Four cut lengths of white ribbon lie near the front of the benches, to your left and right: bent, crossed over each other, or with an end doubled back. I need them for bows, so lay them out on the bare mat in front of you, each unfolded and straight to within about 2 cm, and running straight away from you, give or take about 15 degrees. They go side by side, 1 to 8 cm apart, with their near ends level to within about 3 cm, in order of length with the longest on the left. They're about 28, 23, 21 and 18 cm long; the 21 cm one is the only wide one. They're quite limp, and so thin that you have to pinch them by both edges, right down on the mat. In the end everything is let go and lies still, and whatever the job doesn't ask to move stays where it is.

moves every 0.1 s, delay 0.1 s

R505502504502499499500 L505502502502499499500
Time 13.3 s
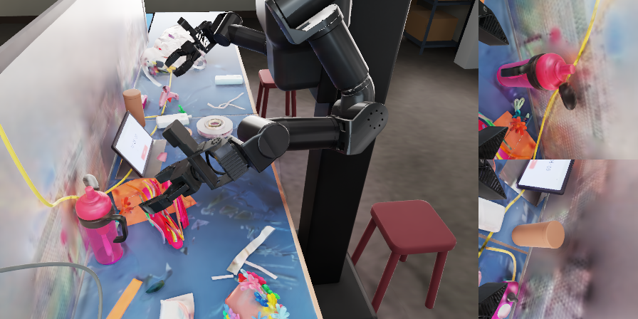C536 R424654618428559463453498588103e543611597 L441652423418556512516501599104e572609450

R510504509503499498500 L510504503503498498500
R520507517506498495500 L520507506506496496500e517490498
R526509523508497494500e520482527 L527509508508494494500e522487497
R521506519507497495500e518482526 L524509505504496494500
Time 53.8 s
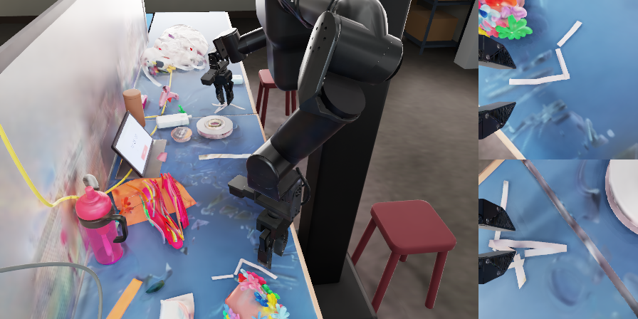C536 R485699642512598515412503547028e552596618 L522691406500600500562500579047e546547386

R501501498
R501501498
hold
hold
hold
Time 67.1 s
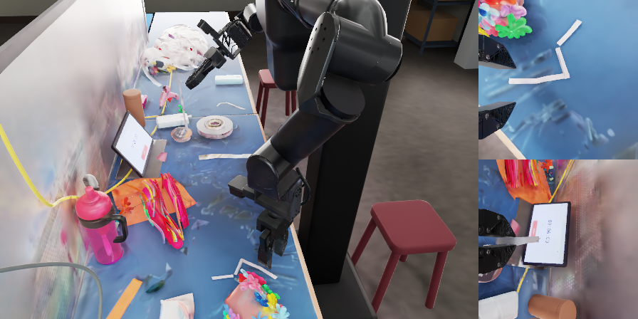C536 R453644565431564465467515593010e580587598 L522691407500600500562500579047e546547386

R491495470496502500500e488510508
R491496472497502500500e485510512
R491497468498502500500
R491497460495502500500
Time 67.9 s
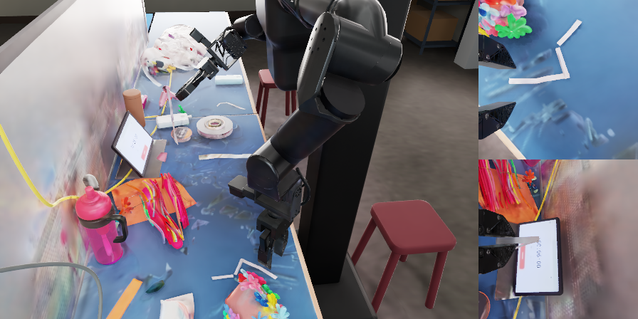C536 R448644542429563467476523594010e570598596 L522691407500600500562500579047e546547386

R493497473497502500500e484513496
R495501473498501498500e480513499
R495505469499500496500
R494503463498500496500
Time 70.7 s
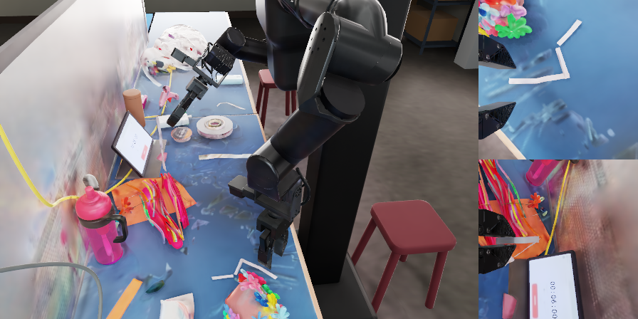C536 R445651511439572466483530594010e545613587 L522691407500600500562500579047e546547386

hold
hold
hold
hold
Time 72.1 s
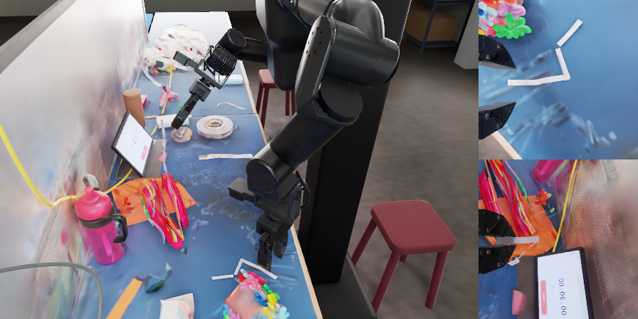C536 R450654512443576469485528595010e544613591 L522693406500600500562500579047e545549386

R536507501505500489500e504499499 L502507497500499499500
R525505500503500492500e497499506 L502505498
R523508501504499493500 L501505499
R530513503505499490500 L501505499
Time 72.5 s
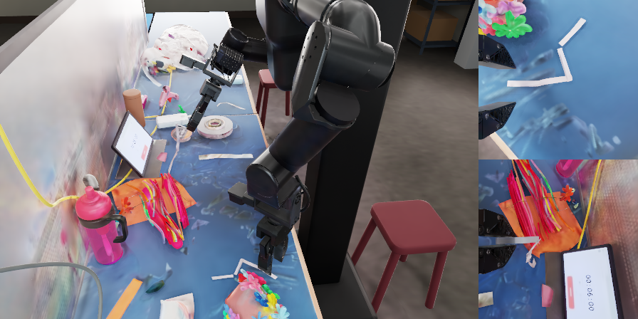C536 R461657513454585473488524596010e545612590 L522695405501600500561500579047e544550386

R532513500504499490500 L501505498
R530516501504500490500e502499500 L501505498500499500485
R533519501505500489500e500500502 L502505498500499500485
R532521502506499490500 L502504498499500500488
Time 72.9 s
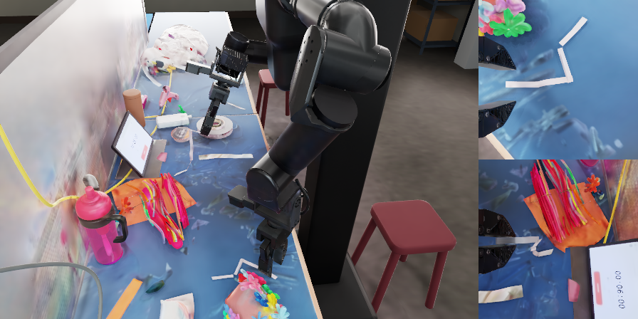C536 R473662514466592479491519598010e547612589 L522697404501600500561500579041e543552386

R531521501505499490500 L501504499500500500495
R532523500504499489500 L501504500
R531523500504499489500e500500499 L502504499
R531523501505499490500e498501501 L502503500
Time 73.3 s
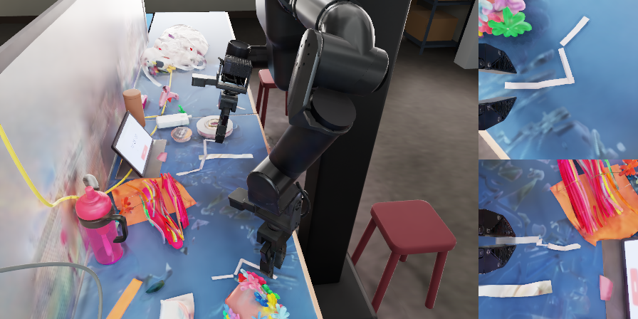C536 R485671515480597485493514599010e549612587 L522698404500600500561500579033e542553386

R530524502506499490500 L501503499
R530524501505499490500 L501503499
R528525499504499490500 L501503500
R529527500504499490500e494502501 L501503500
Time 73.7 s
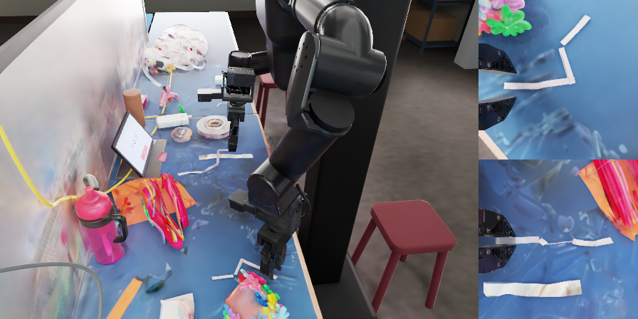C536 R496680516494599492493507600010e548612587 L523700404500600500561500579033e542553386

R527526500504499491500e491502503 L501502500
R521525503504499493500 L501502500
R516521501503499494500
R513517500502500496500
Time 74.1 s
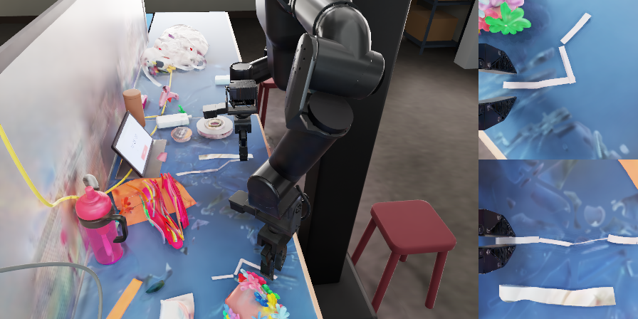C536 R506691516505600497494503600010e546613587 L523700404501600500561500579033e541554386

R511514498502500497500e490502503 L501501499
R510511499502499497500e488502505
R506510501 L500501500
R504508501501499499500 L500501500
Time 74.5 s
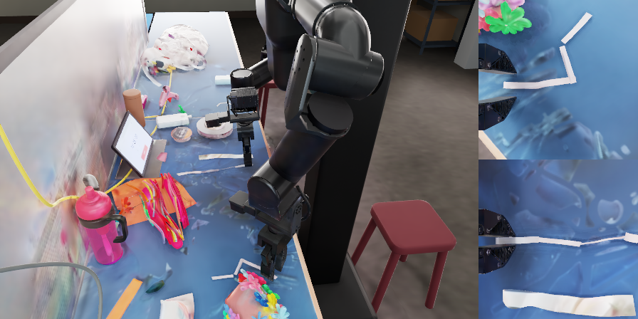C536 R509696516509600499494501600010e543614587 L523701404501600500561500579033e541554386

R505508501
R505507500500500498500e491501504 L500501500
R505507499e489502505
R503507501501499499500 L500501500
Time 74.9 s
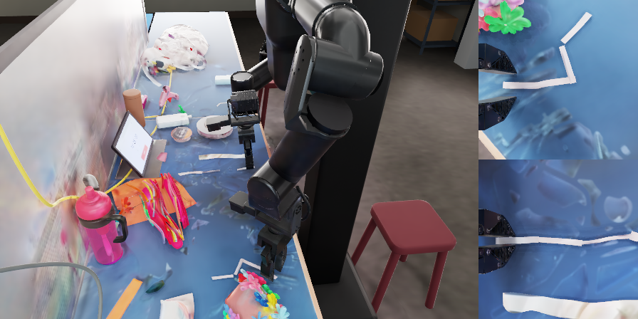C536 R511699516512599499494501600010e542614587 L523701404501600500561500579033e541554386

R503505500
R503502500
R502500499
R502500499
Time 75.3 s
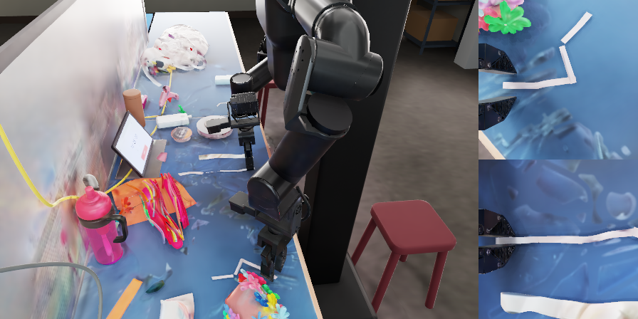C536 R511700517512599500493500600010e540614588 L523701404501600500561500579033e541555386

R502500499
R502500499
R502500499
hold
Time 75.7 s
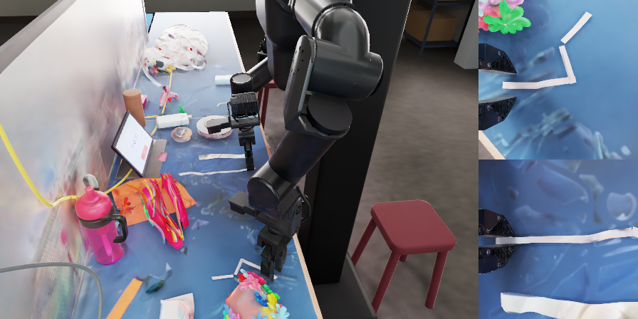C536 R511700517512599500493500600010e540614588 L523701404501600500561500579033e541555386

hold
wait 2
L500502500
L500503500
L500504500
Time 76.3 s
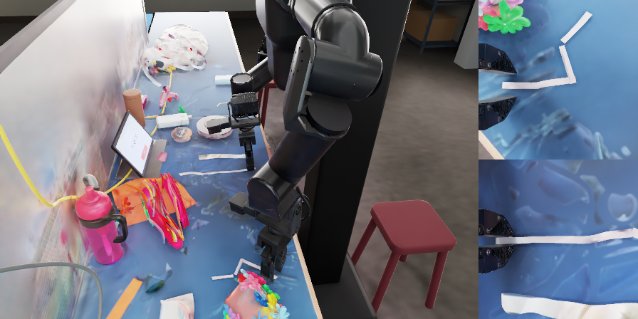C536 R512700516512599500493500600010e540614588 L523702404501600500561500580033e540555386

L500504500
L500504500
L500504500
L500500500
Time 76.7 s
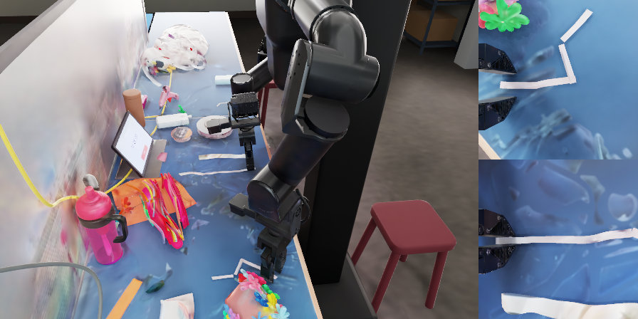C536 R512700516512599500493500600010e540614588 L523703404501600500560499580033e540556386

hold
L500499500
L500498500
hold
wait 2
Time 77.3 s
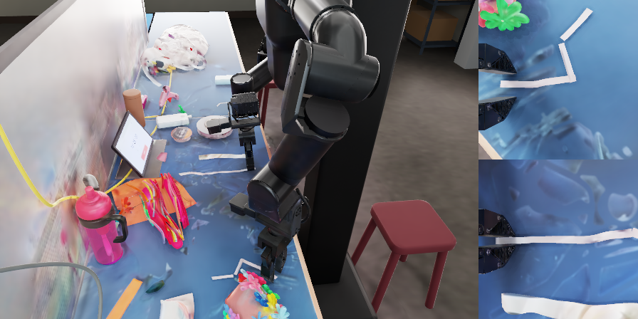C536 R512700516512599500493500600010e540614588 L523702404501600500561499580033e540556386

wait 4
L500499500
L500499500500500501484
L500499500500499501484
L501500500500499500487
L502500500500500500495
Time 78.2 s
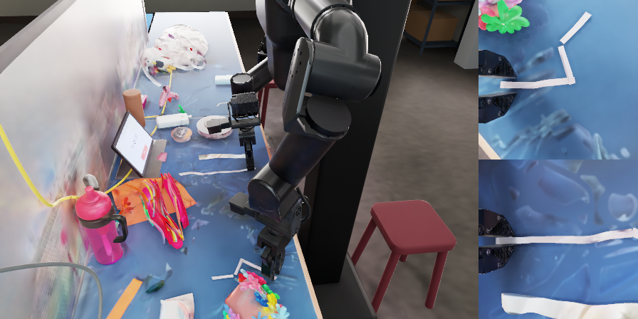C536 R512700516512599500493500600010e540614588 L523702404500600500560500580019e540555386

hold
hold
hold
hold
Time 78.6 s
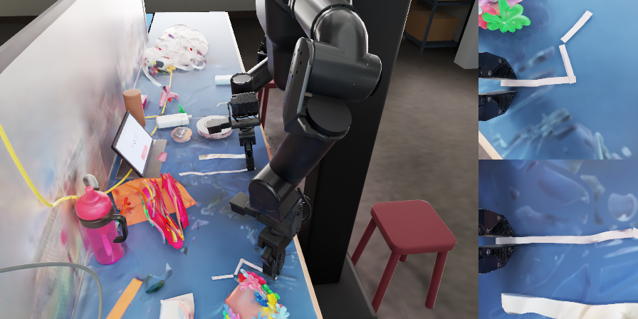C536 R512700516512599500493500600010e540614588 L523702404500600500560500580017e540555386

L500501500
L500502500
L500501500500500499483
L499501500500500500483
L498501501500500500490
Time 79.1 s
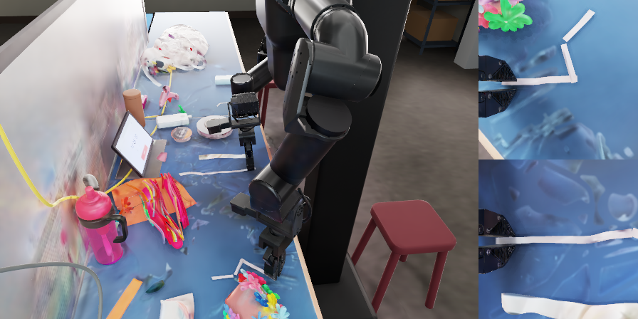C536 R512700516512599500493500600010e540614588 L524702404500600500560500580010e540555386

L498501501500500500491
L499501500500500500491
hold
hold
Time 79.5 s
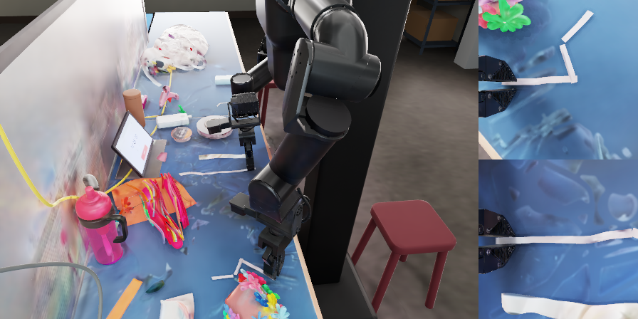C536 R512700516512599500493500600010e540614588 L523702404500600500560500580010e540555386

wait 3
R500500500500500500514 L500496501500498500506
R500499500500500500512 L500491501500497500500
R499497500500500500516 L500480502500493500500
R499495500500500500510 L500472502499489500500
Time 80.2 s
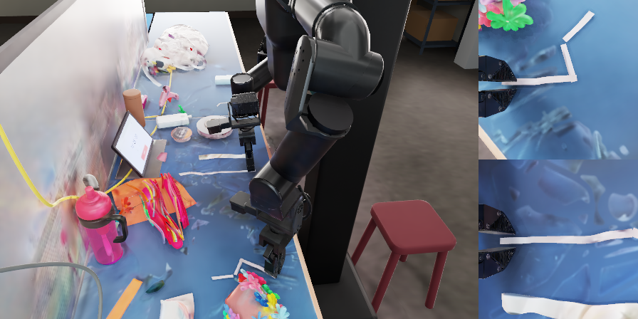C536 R512700516512599500493500600020e540614588 L524700405501600500557499582010e542553386

R498492500500500500506e492500507 L498466503498485502500
R497490501e491500509 L496463504498484503500
R494487507500501502500 L496465503497483504500
R495483511499502502500 L494467503496483505500
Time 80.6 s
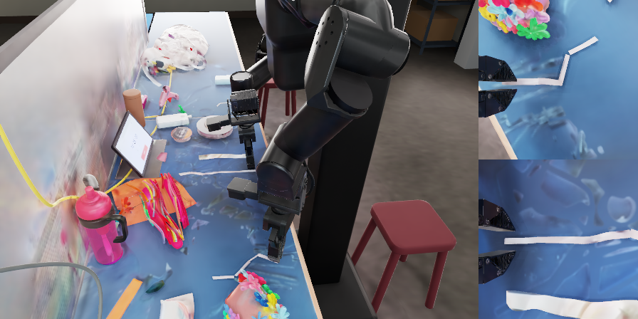C536 R511697516513599500493501600027e539614591 L524687406499600498539502592010e549544386

R497483516498503502500 L494470504495483505500
R496485519497504502500 L492471505495483506500
R497486521497504502500e504489529 L492472506496483507500
R497487523498504502500e503487530 L494473505496483507500e513480506
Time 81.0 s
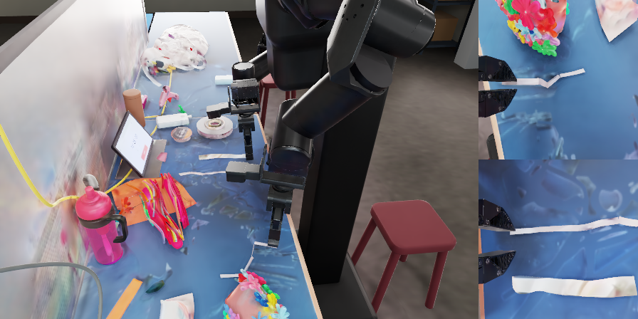C536 R510690522510599496497504600027e541611598 L522675408493599490514511598010e557536388

R498488523498503502500 L494473505496483508500e512481506
R498489523497504502500 L497474507497484507500
R498491523497504502500 L494475510498486507500
R498492524498504502500 L486475512498488509500
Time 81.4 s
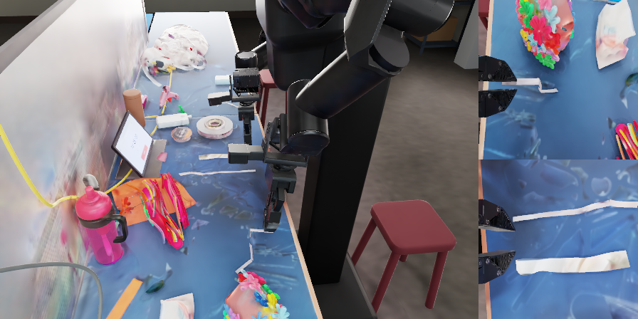C536 R509685530507599491502509600027e543605610 L519665410485597482489517598010e563530391

R499492525498504501500 L478477516498493509500
R499492526497504501500 L475480518499497508500
R498494522498503502500 L477485516500498507500
R499495523499503501505 L476488518501500507500
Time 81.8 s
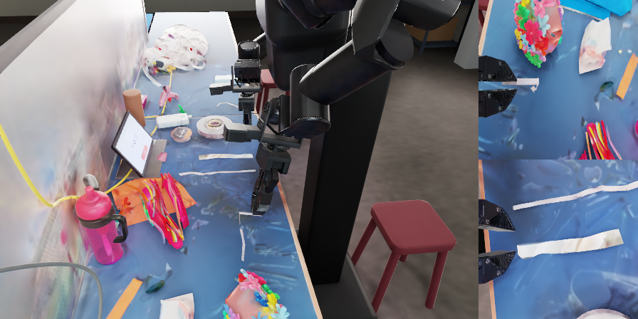C536 R509682539504599487507513599027e545597620 L511656416476594477478517596010e565529392

R499495525499504501505 L472489521501501507500
R498495528499505501500 L470489523501502507500e485512492
R499496528499504500500 L470492526502502506500e481515491
R499497530500504500500 L472494527503503505500
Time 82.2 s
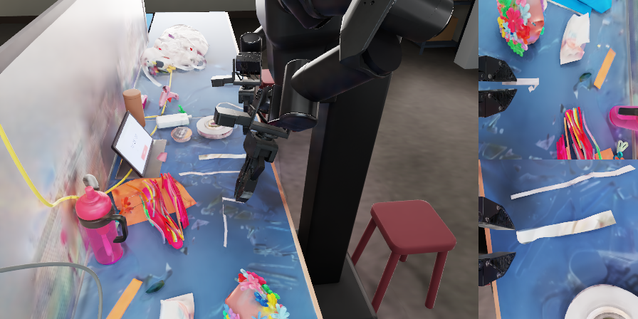C536 R509681548502599483512516598031e546588629 L500652423468592478477515596010e562533390

R498497530500504500500 L471494528503503505500
R499498529500504500500 L471495528503502505500
R498499530501504500500 L471498531505503504500
R500499530501504499500 L471499531505503504500
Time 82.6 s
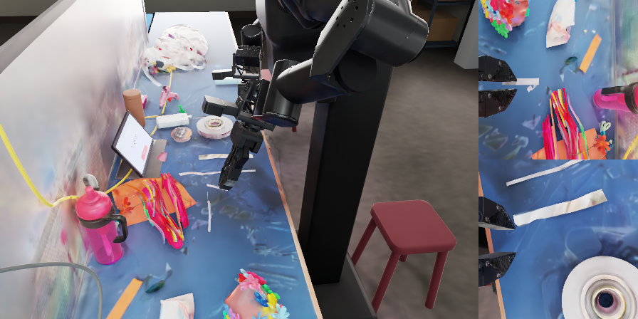C536 R508680559501598482518517597032e545577637 L490650433462591482479510597010e553541387

R500499519 L480498517502502503500
R499499519501503500505 L482499519503502502500
R498499522500504500505 L478500523503502502500
R499500530501504499500 L471500529504503504500
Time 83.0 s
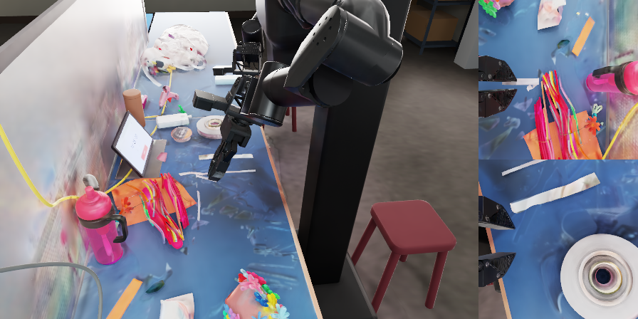C536 R508679567501598482523517596034e543569641 L482650442459590487481505598010e545548386

R500500520e499485505 L481500519503502503500
R500500520501502499500e501486504 L482500519503502502500
R499500523500504500500 L478500523503502502500
R498501531501504500500 L472499530504503503500
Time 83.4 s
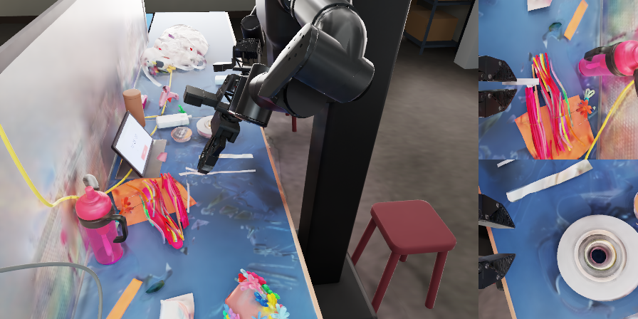C536 R507679575501598482528517595036e542562644 L474650450456590492483500599010e536554386

R501500520501503499500 L482499519503502502500
R500500520502503499500 L482499519503502502500
R499500523501503499500 L479500524503502502500
R498500529501504499500 L474498532504503503500
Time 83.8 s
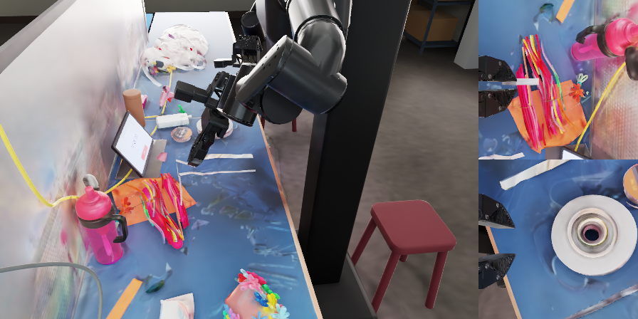C536 R507679584501598482532516593036e542556645 L467651459454589497486496599010e527560388

R499500520501503500500 L484499521503502502500e487515507
R499500519501503500500 L486499521502502501500e487516508
R498500523500504499500 L488502526502501499500
R497501529501505499500 L483500535504502499500
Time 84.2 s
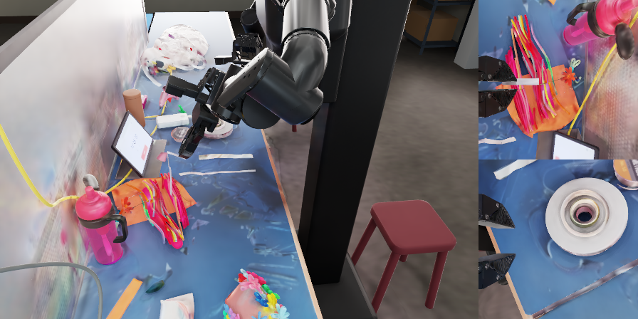C536 R507679592502598482536516592036e546552645 L460650468452588501488492599010e519566391

R497502530502505500505 L482498537504503499500
R498503529502505500505 L482497537503503500500
R497504529502504500500 L484497538503503500500
R497503518 L490498524502502499500
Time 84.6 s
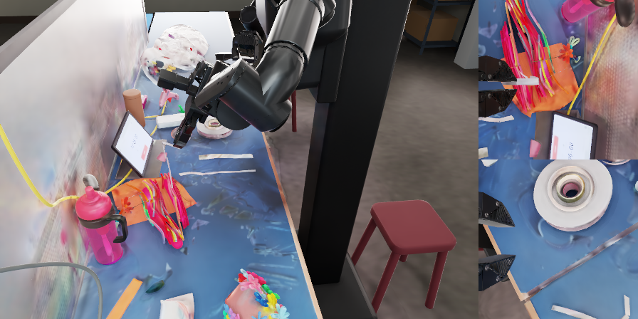C536 R507680603501599484542514589039e549549644 L454651482455589507491488599010e508573397

R498503518502503500500 L490497523502502499500
R498505522502504500500 L488498529502502499500
R497507528503505500500 L486498537503502499500e478516523
R497507527504504500500 L487500538503502498500e480516525
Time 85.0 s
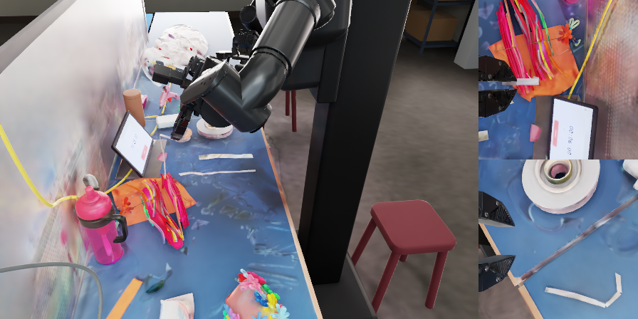C536 R506682611501599487547511588040e549549644 L450650493457590511493485599010e500577404

R497508527504504500500 L490503539503503497500
R496507524504504500500 L492503535503503498500
R496508524504504500500e502506499 L495507533502502498500
R496509523504504500500e502507499 L497510533502502497500
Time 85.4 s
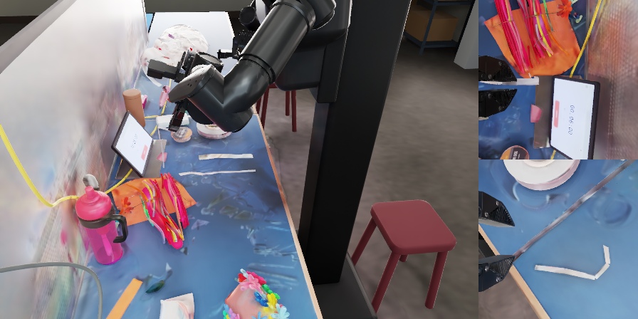C536 R506685622501600492552506585040e549550644 L447652506460591515496482598010e493583414

R497508520503503501500 L500510529502502497500
R497506516502503501500 L501510523
R498505514502503500500 L503511519500501498500
R497505512502502500500 L504511517500501497500
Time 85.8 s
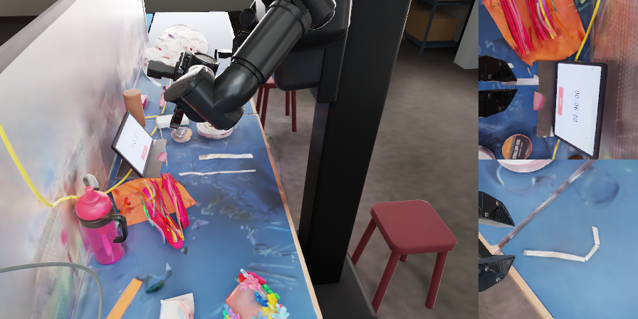C536 R506688629501600496555503583040e549552644 L446656517464592517497480598010e488586422

R497504509502501501500 L503508514
R497503507 L503506510501501499500
R498502506501501500500 L502505508e494498506
R498502507 L501505506500501499500e493497506
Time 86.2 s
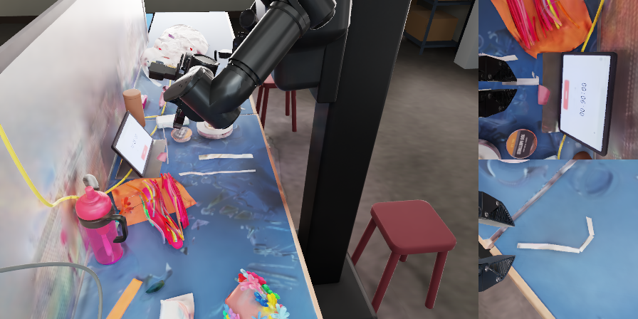C536 R506690633500600498557501582040e549552644 L448659521466592518497480598010e487588426

R497502506501501500500 L500503507
R497502506 L500503507
R497502506501501501500 L501504507500500499500
R497502505 L501504506
